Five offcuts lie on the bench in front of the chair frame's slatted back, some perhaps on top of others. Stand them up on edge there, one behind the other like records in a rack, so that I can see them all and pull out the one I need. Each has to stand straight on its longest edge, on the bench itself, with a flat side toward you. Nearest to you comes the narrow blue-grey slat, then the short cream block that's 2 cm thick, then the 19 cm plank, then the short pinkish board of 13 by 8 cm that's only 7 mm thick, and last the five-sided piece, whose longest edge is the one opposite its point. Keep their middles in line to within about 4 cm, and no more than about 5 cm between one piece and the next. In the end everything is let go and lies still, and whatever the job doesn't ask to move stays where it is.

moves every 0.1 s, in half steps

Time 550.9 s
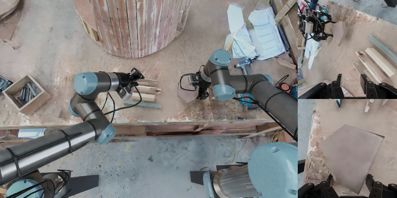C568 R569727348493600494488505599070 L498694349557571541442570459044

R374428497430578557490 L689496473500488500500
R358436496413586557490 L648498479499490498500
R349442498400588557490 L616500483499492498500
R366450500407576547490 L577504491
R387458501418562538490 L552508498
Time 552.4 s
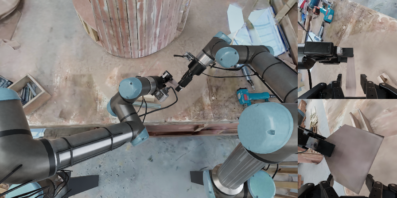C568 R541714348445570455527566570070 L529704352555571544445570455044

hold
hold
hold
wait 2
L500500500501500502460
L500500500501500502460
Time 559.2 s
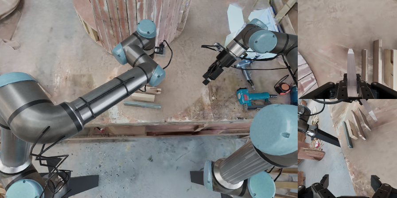C568 R569697348445571455528566570088 L502718380500600505487505401020

L499590498
L499558498
L499536498
L499522498
L500514500
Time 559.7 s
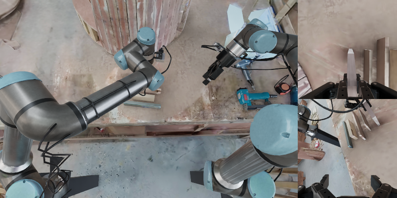C568 R569697348445571455528566570088 L502726380500600505487505401020

L500510500
L500508500
L500504500
hold
hold
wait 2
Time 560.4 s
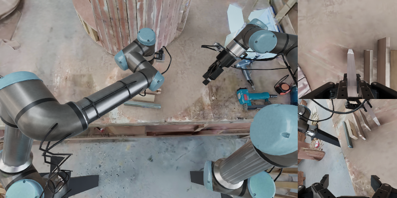C568 R569697348445571455528566570088 L502727380500600505487505401020

L497500500500500500521
L497500500500500500521
L497500500500500500521
L497500500500500500521
L498500501500500500518
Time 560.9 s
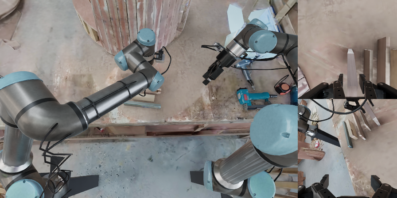C568 R569697348445571455528566570088 L502728379500600505487505401040

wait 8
L502498499
L500498497
L500470497
L502442499
L502408499
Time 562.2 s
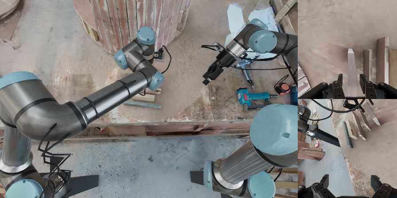C568 R569697348445571455528566570088 L502725380500600505487505401041

L502382499
L492386496
L484396492
L453406478
L426412466
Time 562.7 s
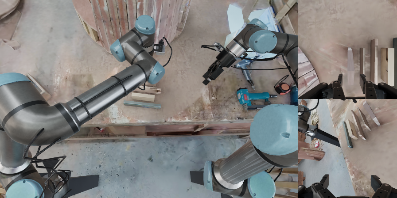C568 R569697348445571455528566570088 L500709379500600505487505401041

L400416456
L384418448
L399434454
L418448462
L445466474
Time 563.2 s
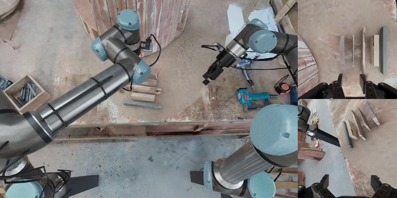C568 R569697348445571455528566570088 L486699373500600505487505401041

L468480484
L483490491
L491496495
L496498498
hold
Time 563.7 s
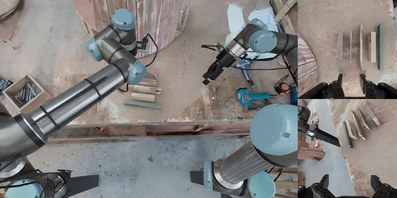C568 R569697348445571456528566570088 L482696371500600505487505401041

hold
hold
hold
hold
hold
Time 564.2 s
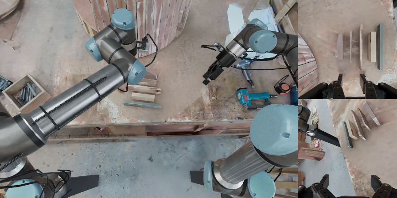C568 R569697348445571456528566570088 L482696371500600505487505401041

hold
hold
hold
hold
hold
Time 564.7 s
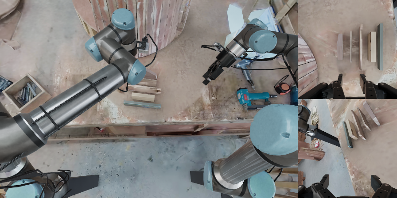C568 R569697348445571456528566570088 L482696371500600505487505401041

done
